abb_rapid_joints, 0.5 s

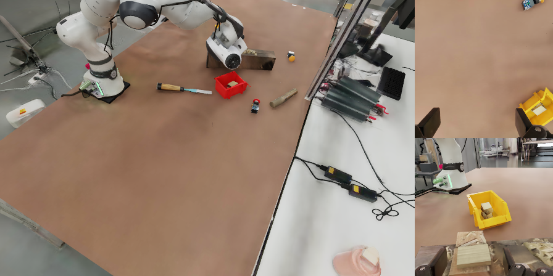R joints -9 46 44 -106 53 128 -127, 444 -24 152, -41 84 -36, 90 42 -5, 68. L joints 0 8 -4 -83 3 86 -3, 572 504 452, -9 4 -99, -2 -100 -4, 87. Camera 848 -1162 870, -23 56 -80, 89 45 6
T_ROB_R: MoveAbsJ [-8.7,46.5,43.5,-106.3,53.4,127.8,-127.4], vmax, fine, tool0;
T_ROB_R: g_MoveTo 68.0;
T_ROB_L: MoveAbsJ [-0.5,8.4,-4.4,-83.3,3.3,85.5,-3.1], vmax, fine, tool0;
T_ROB_L: g_MoveTo 87.0;

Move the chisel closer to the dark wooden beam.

T_ROB_R: MoveAbsJ [-10.9,26.3,45.9,-122.9,63.0,143.7,-119.1], vmax, fine, tool0;
T_ROB_R: g_MoveTo 68.1;
